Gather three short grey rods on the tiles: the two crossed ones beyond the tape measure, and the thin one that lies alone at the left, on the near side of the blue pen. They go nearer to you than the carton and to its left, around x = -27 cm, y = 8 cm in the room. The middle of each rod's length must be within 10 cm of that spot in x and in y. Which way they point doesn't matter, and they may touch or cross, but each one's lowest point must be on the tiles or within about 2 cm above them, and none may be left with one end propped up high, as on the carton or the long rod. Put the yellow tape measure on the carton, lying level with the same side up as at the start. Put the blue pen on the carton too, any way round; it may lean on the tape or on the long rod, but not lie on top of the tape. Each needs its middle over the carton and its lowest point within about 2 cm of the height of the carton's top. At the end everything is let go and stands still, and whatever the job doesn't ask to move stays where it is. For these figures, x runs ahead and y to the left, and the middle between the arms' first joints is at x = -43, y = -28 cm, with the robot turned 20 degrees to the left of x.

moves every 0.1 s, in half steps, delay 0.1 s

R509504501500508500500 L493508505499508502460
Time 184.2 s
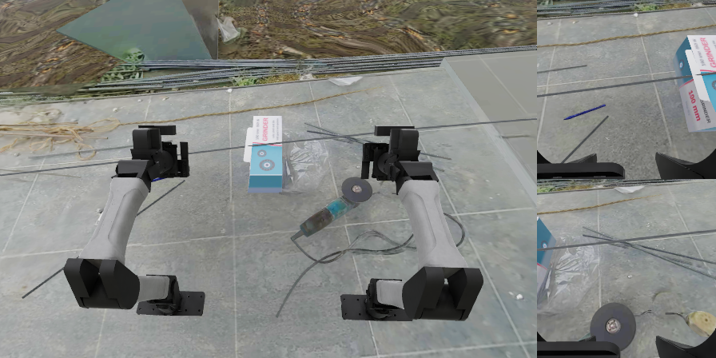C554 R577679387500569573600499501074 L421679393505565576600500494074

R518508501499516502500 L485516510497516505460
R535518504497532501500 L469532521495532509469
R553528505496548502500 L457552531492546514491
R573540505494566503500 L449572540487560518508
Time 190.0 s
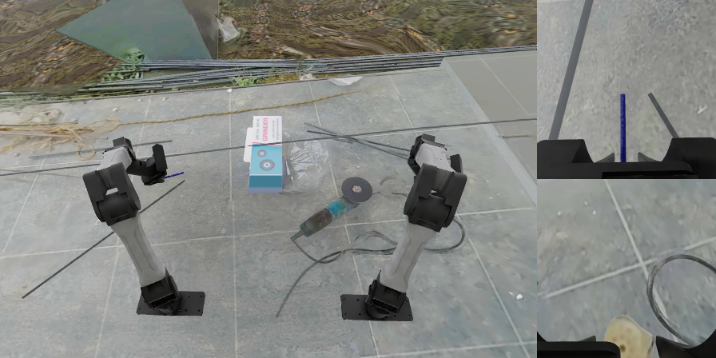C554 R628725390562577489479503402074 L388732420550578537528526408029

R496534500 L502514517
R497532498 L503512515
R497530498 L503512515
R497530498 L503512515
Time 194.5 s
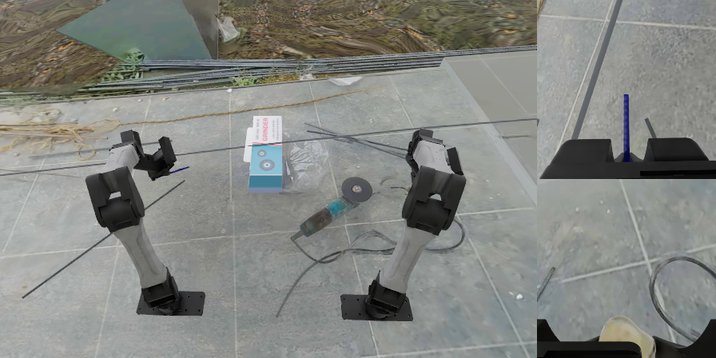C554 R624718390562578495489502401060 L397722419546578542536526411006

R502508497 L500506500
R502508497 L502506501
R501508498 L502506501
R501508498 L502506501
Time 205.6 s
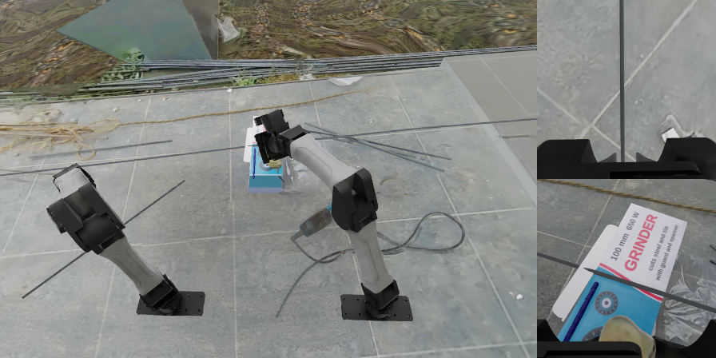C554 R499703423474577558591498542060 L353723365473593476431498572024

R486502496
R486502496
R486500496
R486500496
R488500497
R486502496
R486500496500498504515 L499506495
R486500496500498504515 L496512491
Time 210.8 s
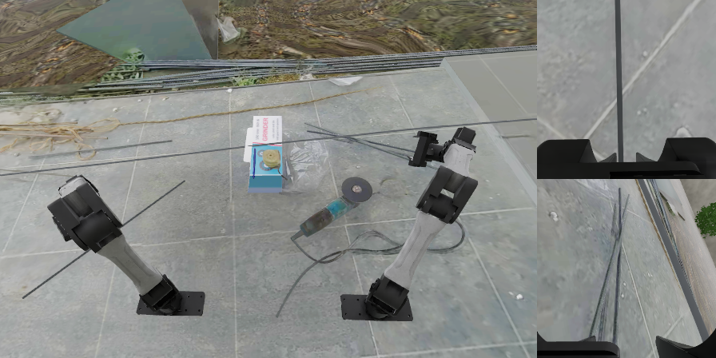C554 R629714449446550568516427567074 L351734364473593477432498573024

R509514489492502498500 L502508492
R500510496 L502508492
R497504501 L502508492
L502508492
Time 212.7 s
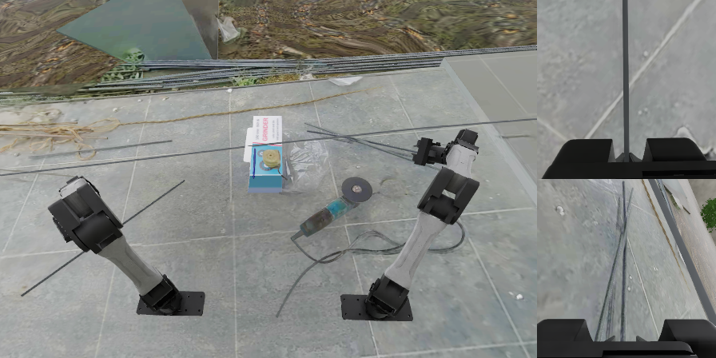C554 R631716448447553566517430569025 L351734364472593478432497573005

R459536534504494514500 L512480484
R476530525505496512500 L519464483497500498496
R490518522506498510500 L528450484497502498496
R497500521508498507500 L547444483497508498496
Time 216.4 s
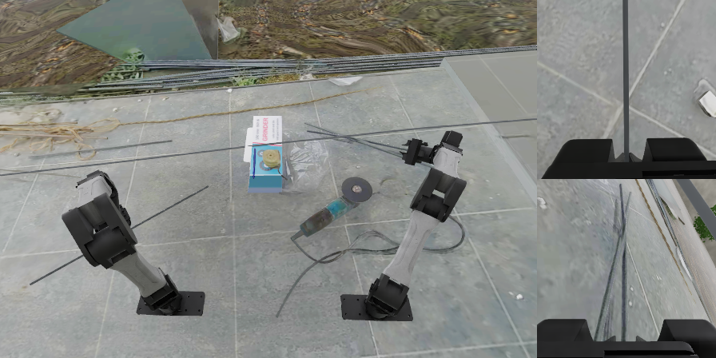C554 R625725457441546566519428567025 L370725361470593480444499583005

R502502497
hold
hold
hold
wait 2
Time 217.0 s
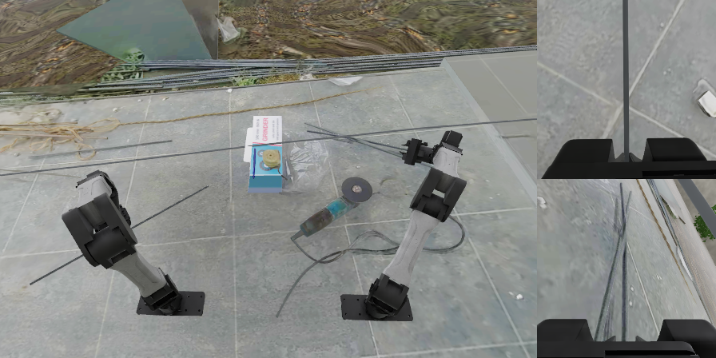C554 R625725457442547566519428567024 L370725361470593481444499583005

hold
hold
R503506499497500501475 L519496499500504500496
R502510501497500501475 L538488499500510500496
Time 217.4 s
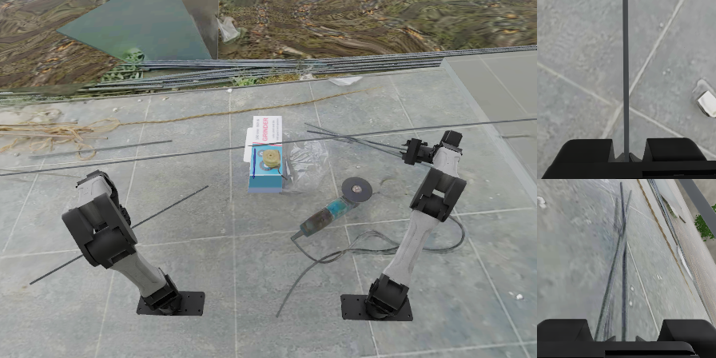C554 R626726456443549566519429568011 L370725361469593481445499583005

R500504504502498501488 L579482495500522500496
R500506504501498503493 L615476485498528499496
R498506503502498504493 L652490472495536497496
R498506503502498504493 L670506462490538494496
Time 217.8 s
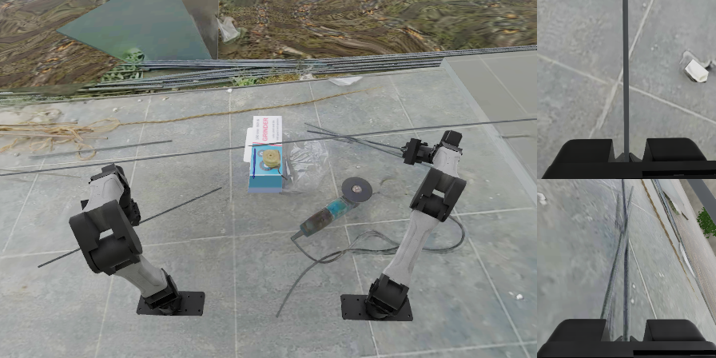C554 R626726456443549566518429568007 L384720366464593493461492592005

R500502500 L673518452485538494496
R504496498 L667518451485536494496
R510490487502502504493 L631530453486524496496
R515486478 L597542457488514497496
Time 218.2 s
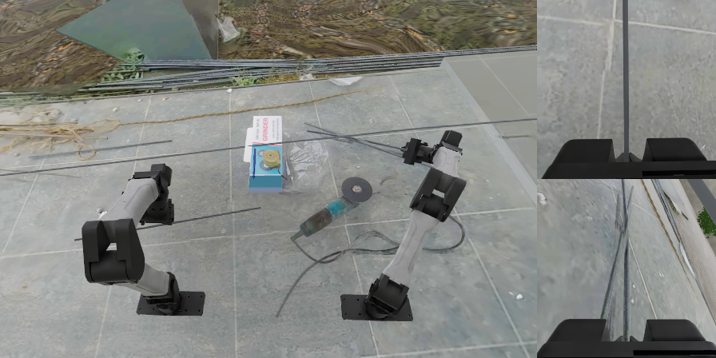C554 R626726456443549566518429568007 L410721366463593501487494599005

R519482467501506503493 L550554457488502497496
R529478461501508503493 L519558463488494497496
R540476454503510502493 L506556473490492497496
R551474451506512501493 L504554481492492498496
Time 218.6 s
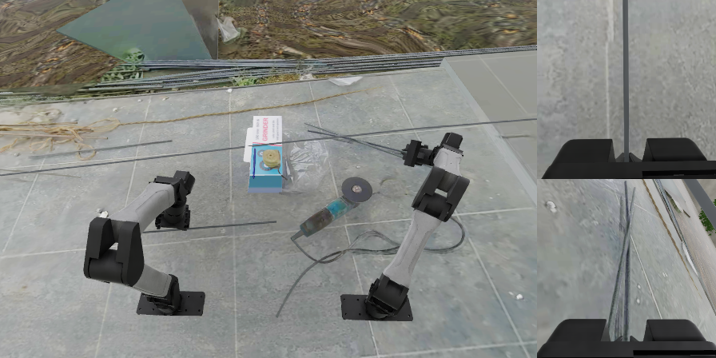C554 R626726452444550566520431570007 L419725362463593502494496600005

R560472444509512501493 L503548483493494496496
R567472440509514501493 L503542483493494496496
R576474433510514499493 L502538480492496498496
R579474430509514496493 L503536479490496497496
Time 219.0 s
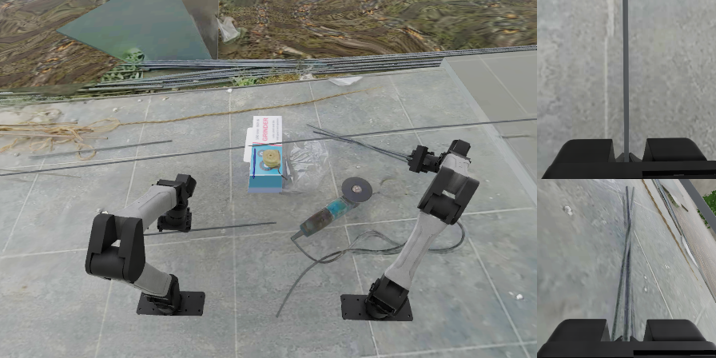C554 R631726442446550568526434570007 L419729363463593502493494600005

R576476436511512493493 L502532476490496497496
R572480443511510493493 L501528475490496497496
R560484456512508491493 L502526473490496497496
R553490464511506493493 L502524473488496497496
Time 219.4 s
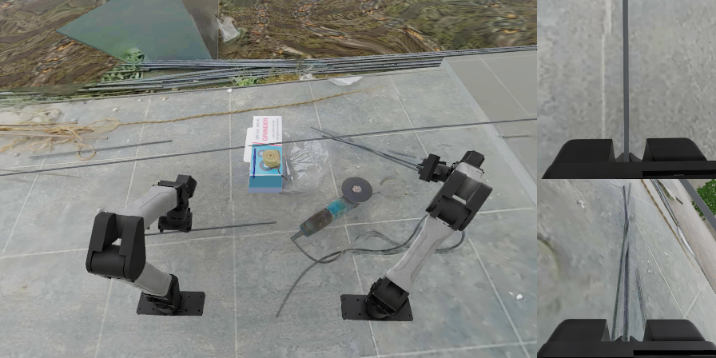C554 R638726433449549571530433568007 L419730364463593503493494600005

R544496472509504492493 L500524472488496497496
R541502477508504493493 L501520475489496498496
R537506480506506494493 L501512482492496498496
R534510481506506494493 L502506489
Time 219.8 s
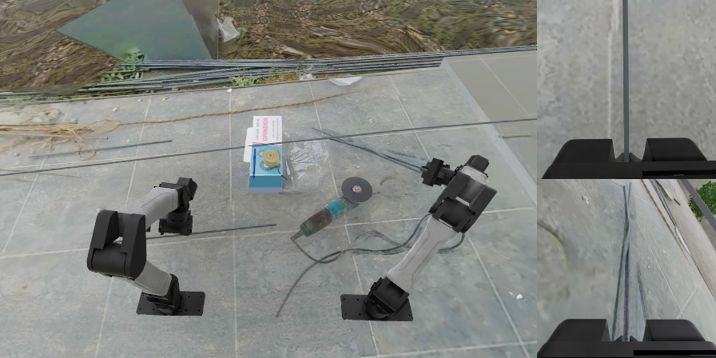C554 R639726431450548572529431566007 L419733361464593500491497600005

R534510481503506495493 L501506491
R534510481502506497493 L503506490
R534510481502506497493 L502504492
R534510481502506497493 L501504491
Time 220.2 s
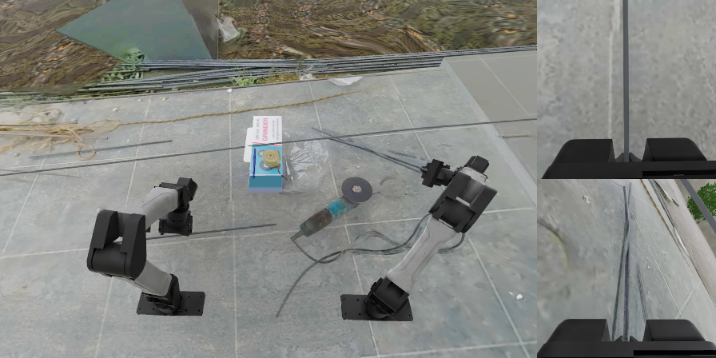C554 R639726431450547572529430566007 L419733361464593499491497600005

R534510481502506497493 L501504491
R534510481502506497493 L500504493
R531510483499506497493 L500504493
R523510488499506497493 L500504493
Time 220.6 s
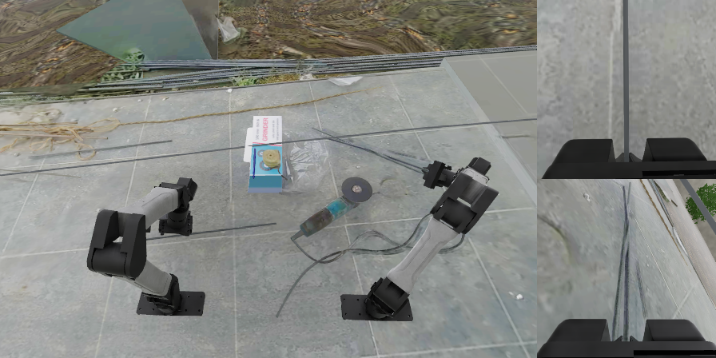C554 R642726429451547574529429564007 L419733361464593499491497600005

R512510495 L501504491
R502510501 L501504491
R499508502 L500504493
R499508502 L500504493
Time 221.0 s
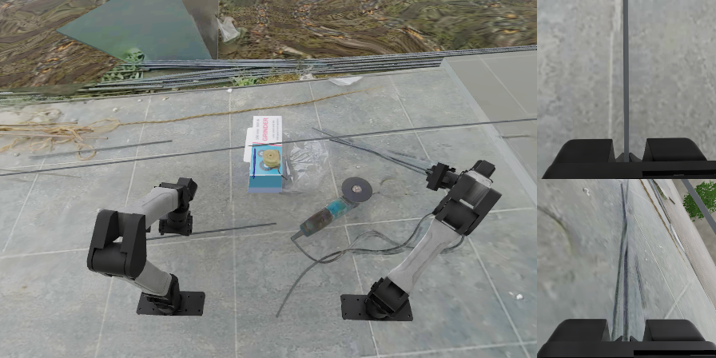C554 R644726429452546575529428563007 L419733361464593499491497600005

R499508502 L500504493
R499508502 L501504494
R499508502 L500504493
R499508502 L500504493
R499508502 L500504493
R499508502 L501504494
R499508502 L501504494
R498500499494502499493 L501504494498502499518
R498492496493502496493 L500502493498500499518
R493478484484504495493 L500502493496500500516
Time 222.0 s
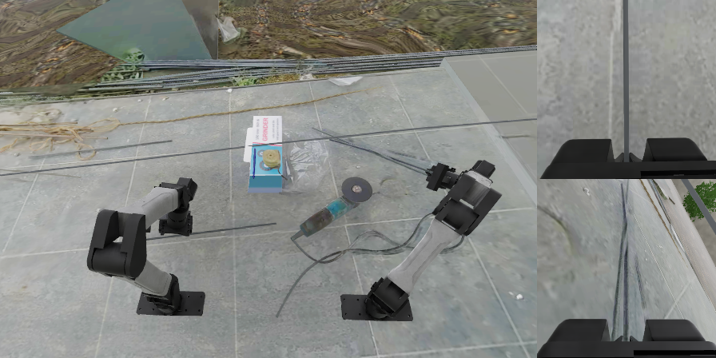C554 R644726429452546575529428563007 L420734360464593497490499600025

R490468473477508496493 L501494503
R484464452463512504493 L500478507
R476462438456514516493 L499466506
R470466436456514523493 L496434507
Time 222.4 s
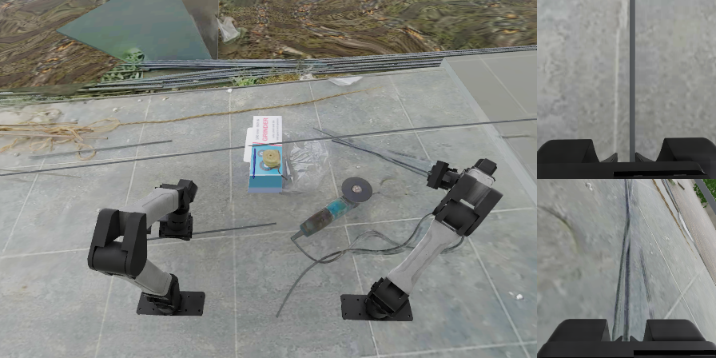C554 R644726423457557570533438571007 L420734359464593496490501599022

R470470436461516528493 L494406510504502500500
R471478446471514527493 L459376511508506502500
R472486456478512526493 L423358506507508504500
R472492468486508524493 L381362498504512509500
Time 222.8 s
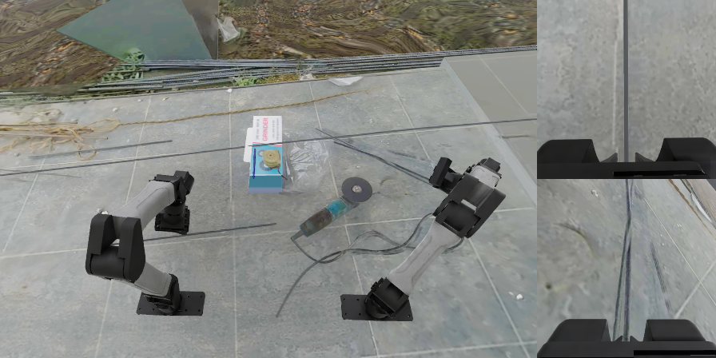C554 R644726416458564564542451576007 L415720362465594497488499599022

R473500475490504525493 L362374492499520513500
R471504479491502523493 L351384486495526516500
R470508480493502524493 L348386486496530519500
R468512484494500522493 L354388489496532519500
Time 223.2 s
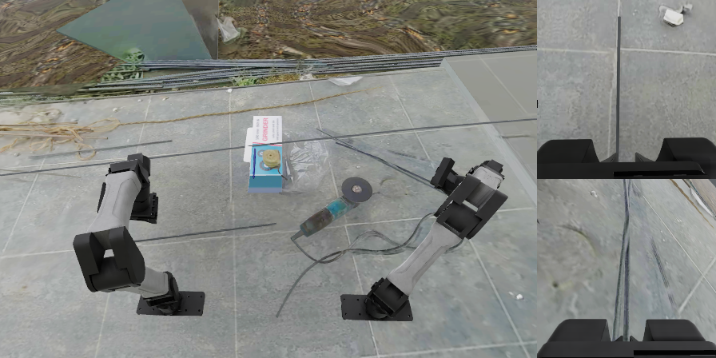C554 R645727415457564564545454576007 L393702362464593499489497599022

R469514486496500523493 L363396490493532519500
R468512488494500522493 L391422488491528516500
R467512490495498520493 L417440487490524513500
R467512490495498520493 L455462486491520508500
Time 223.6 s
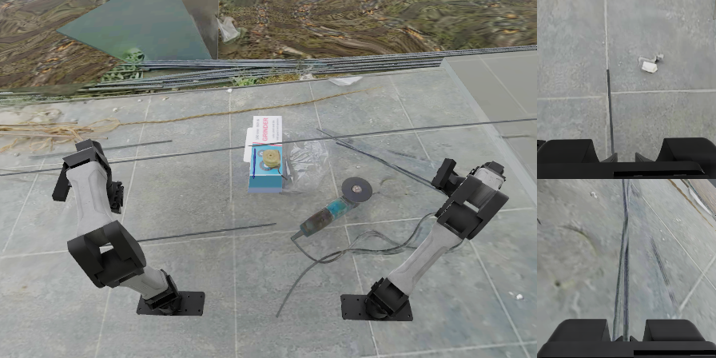C554 R645727414457563564546454576007 L376691363459591503497495600022

R466512492495498520493 L476474489493514508500
R466512492495498520493 L490480490496510507500
R468512491493498519493 L491482492497506505500
R470512492494498518493 L490482494499504506500
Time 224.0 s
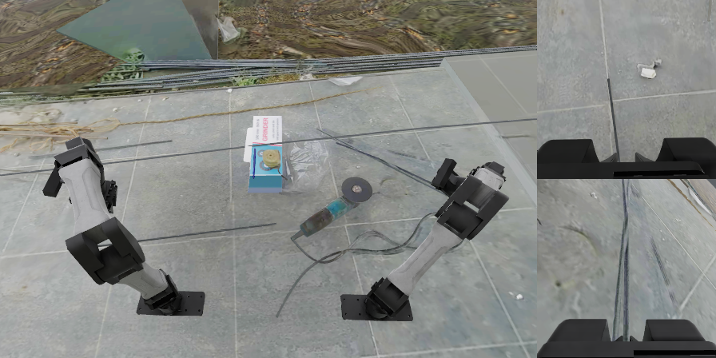C554 R645727413456563564547455576007 L373689362458591503504499600022

R471512495495498516493 L490480494499502506500
R474512497496498511493 L489482496501500505500
R476512498496498511493 L491486495
R477512500495498509493 L492494493
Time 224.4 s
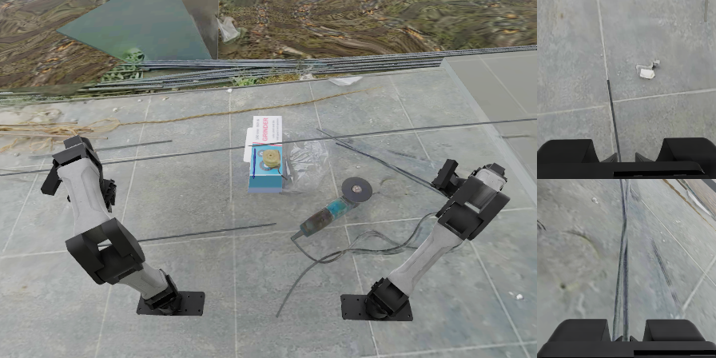C554 R644727413455561565549457576007 L372687362457590504505498600022

R482512499495498509493 L496496495
R483512497496498507493 L497496498
R483512497496498507493 L498496499
R483512497494498506493 L498496499
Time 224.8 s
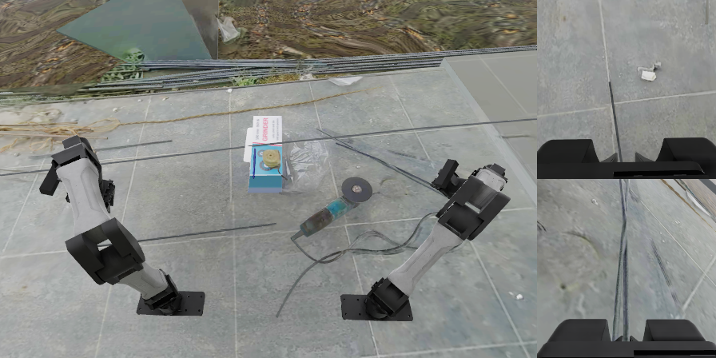C554 R644727413454561565549457576007 L372687362457590503505499600022

R483512497494498506493
R483512497494498506493
R483512497494498506493
R483512497494498506493
R483512497494498506493
R483512497494498506493
R483512497494498506493
R483512497494498506493
R483512497494498506493
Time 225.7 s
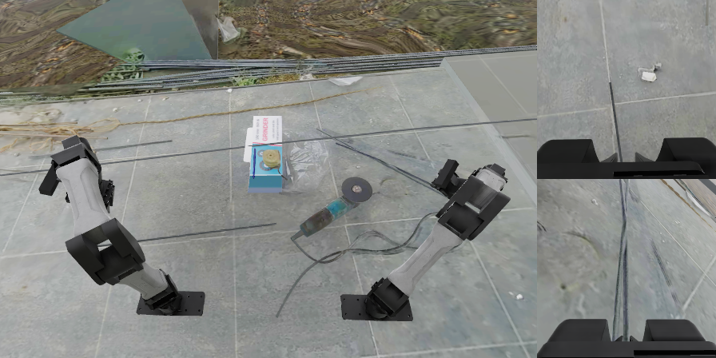C554 R644727413454561565549457576007 L372687362456590503505499600022

R483512497494498506493
R483512497494498506493
R483512497494498506493
R491506499495500504540
R498502499495502501540
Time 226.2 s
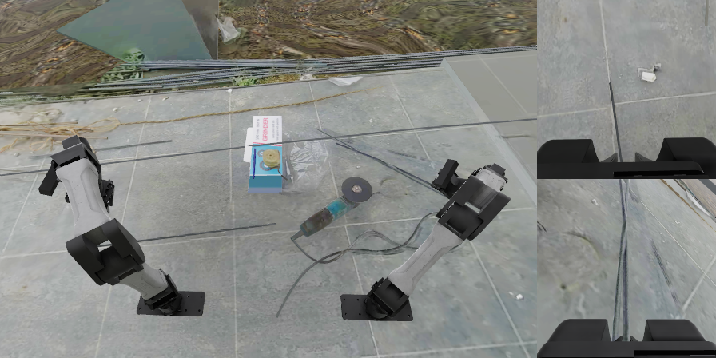C554 R644727413454561565549457575012 L372687362456590503505499600022

R496502495488502505540
R496504491484500504523
R495510485478500506507
R495506485480498502505
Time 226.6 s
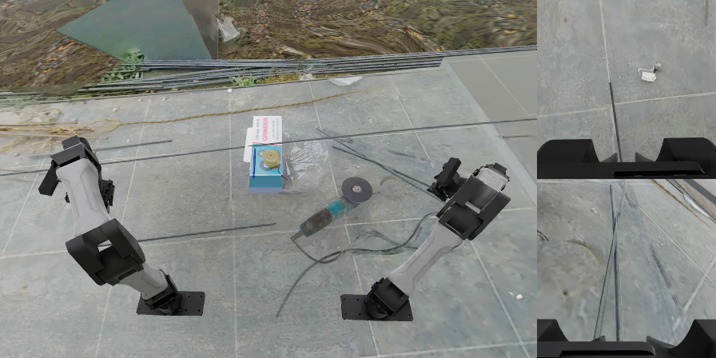C554 R643727412450559563553464577053 L372687362456590503505499600022

R496502486482498499500
R496500486485498498500
R501498491487498495500
R504496498491498492500
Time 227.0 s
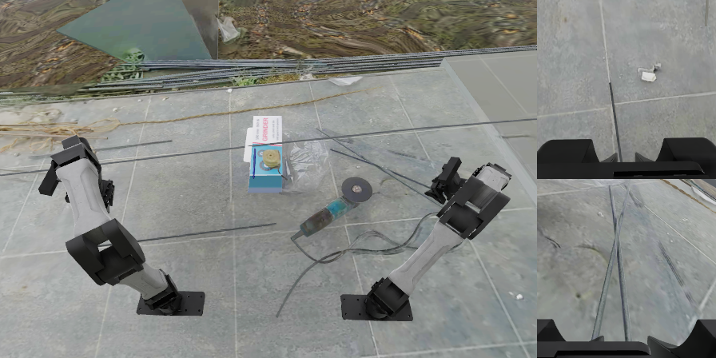C554 R641728409446561558555473579054 L372687362456590503505499600022

R505476499495496488500
R506456501499496486500
R488434521499494481500
R473412542500494472500
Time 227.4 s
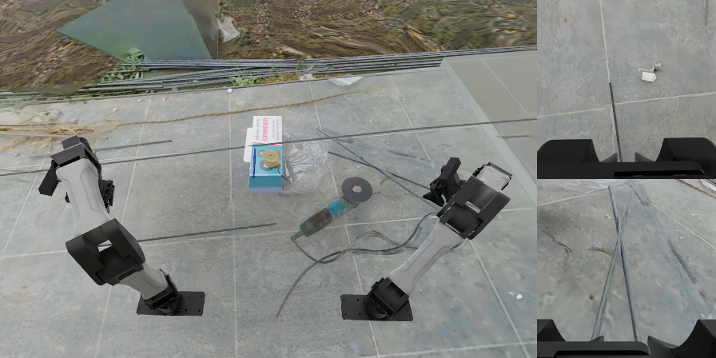C554 R637729405443563553557483581054 L372687362456590503505499600022

R463412569501492466500
R453410589503490463500
R465414593511492465500
R482414591517494466500
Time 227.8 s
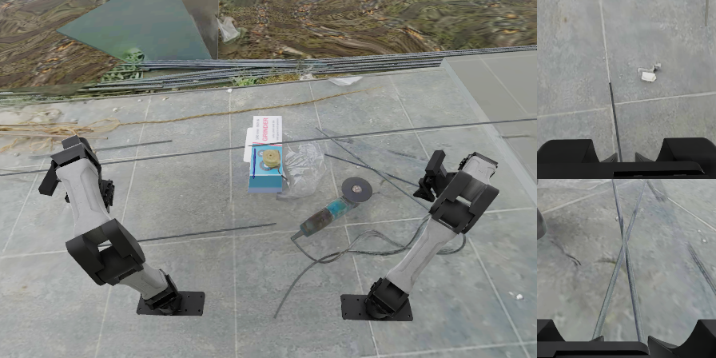C554 R628729409443571542552492585054 L372687362456590503505499600022

R501416582523496467500
R510418579527498469500
R513418577529496470500
R514420580531496470500
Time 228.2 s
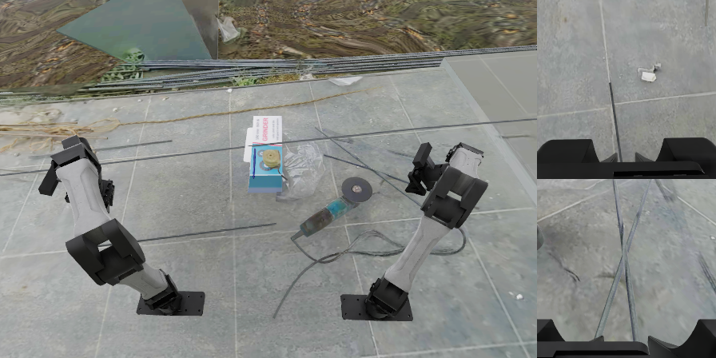C554 R623729412446576536551496586054 L372687362456590503505499600022

R515420578535494472500
R524422574537494473500
R533422570538496474500
R539420569539496472500
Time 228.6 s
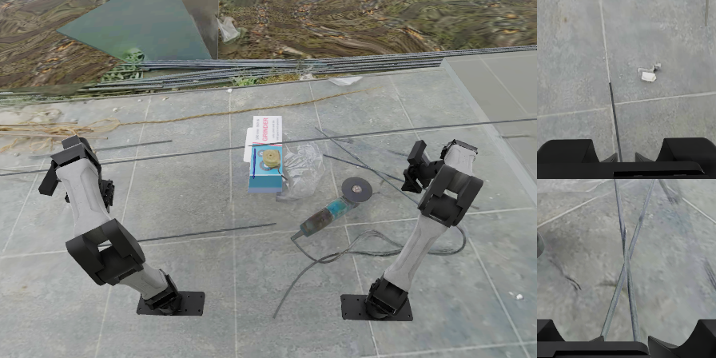C554 R619729413445577534551498586054 L372687362456590503505499600022

R539422569539496472500
R539422569539496472500
R536422565538496474500
R534428561537496475500
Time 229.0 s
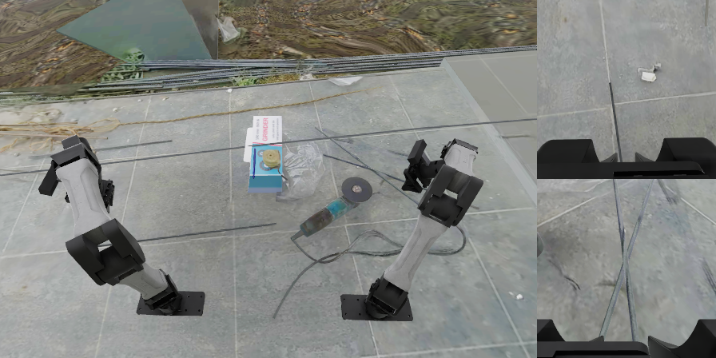C554 R620727414446577535551496586054 L372687362456590503505499600022

R529440554531496479500
R523464544523496483500
R517492531515498490500
R510510515507498495500
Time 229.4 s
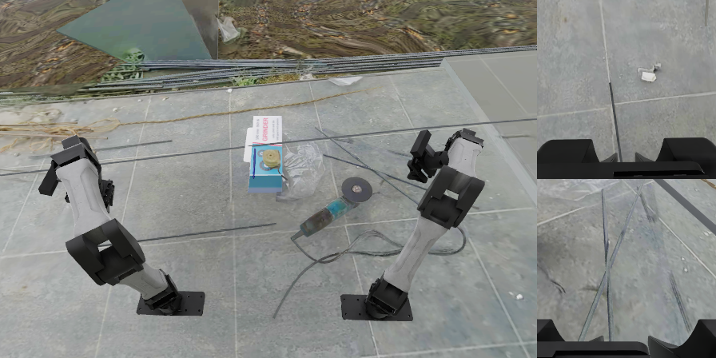C554 R623716421453576545548480585054 L372687362456590503505499600022

R506514506
R501516498
R497518494
R496518491495500504500
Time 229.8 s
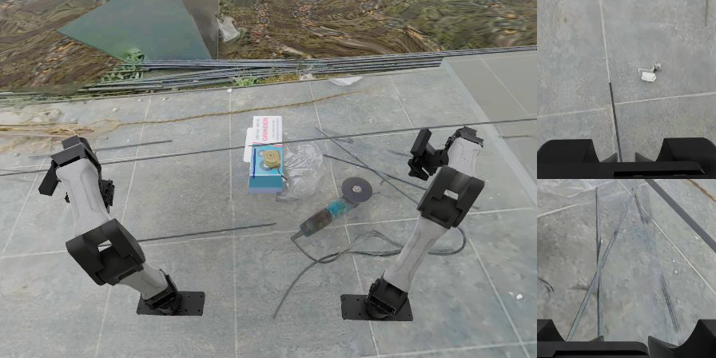C554 R625716423455576547547476585054 L372687362456590503505499600022

R496516491494500503500
R497512494
R497510494
R497510494
R497510494
R497510494
R497510494
R497510494
R496510495
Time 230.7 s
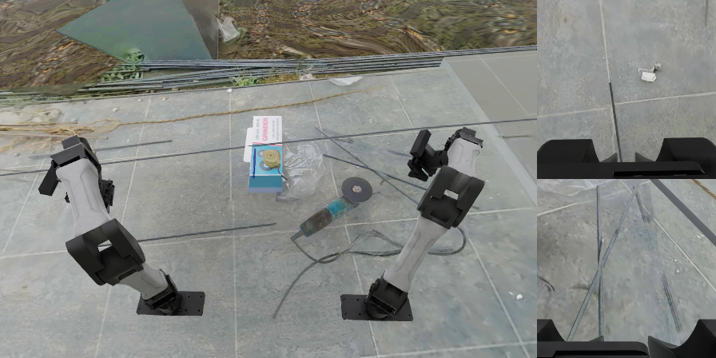C554 R624717422454576546547476585054 L372687362456590503505499600022

R498508496
R499508497
hold
hold
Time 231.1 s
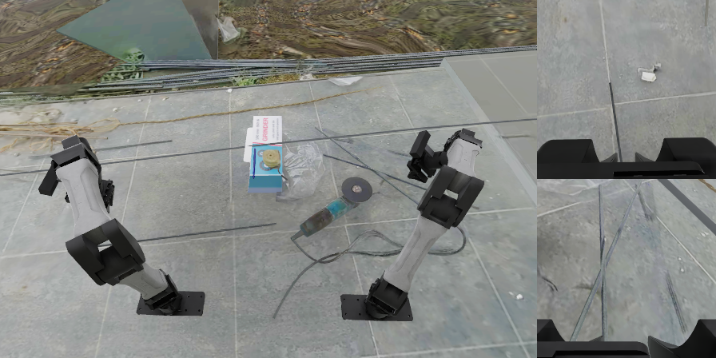C554 R624719421453576544548479586054 L372687362456590503505499600022

R501494503
R502494504
R502494504
R502494504
R501494503
R501494503
R502494504
R493500500499498502475
R485506498495496504475
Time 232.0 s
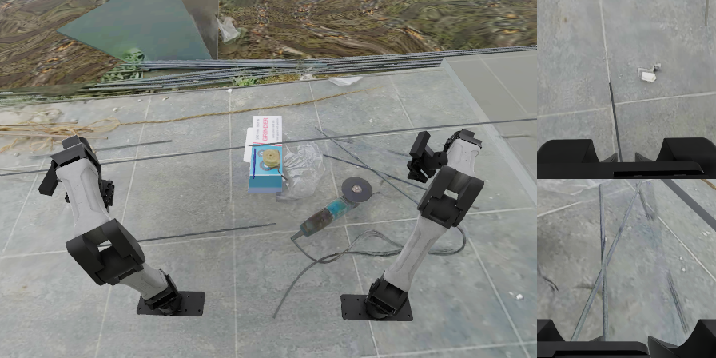C554 R624718421453576545547479585043 L372687362456590503505499600022

R473516494492492507486
R464524491486488508508
R459528488485486510500
R460528489485486510500
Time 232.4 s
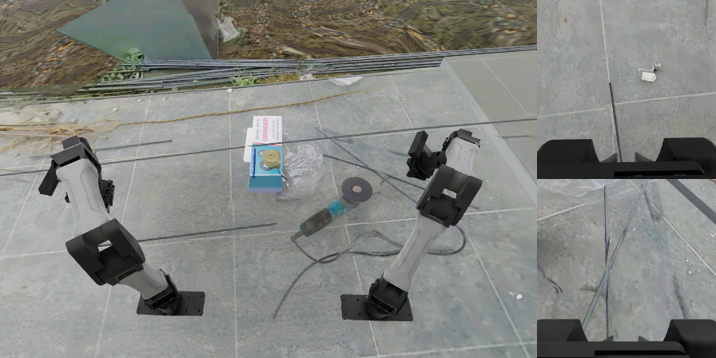C554 R621721421450577539545484588030 L372687362456590503505499600022

R466526487487488506500
R472526488490490506500
R479524492493494505500
R486526496495496504500
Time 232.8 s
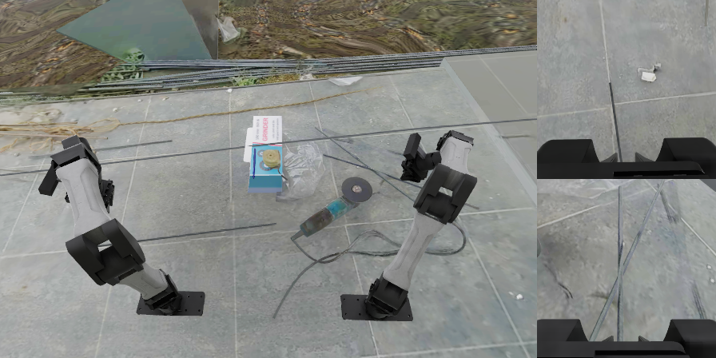C554 R616724420446577532541491591030 L372687362456590503505499600022

R492526498
R494526499
R493524500
R495526501
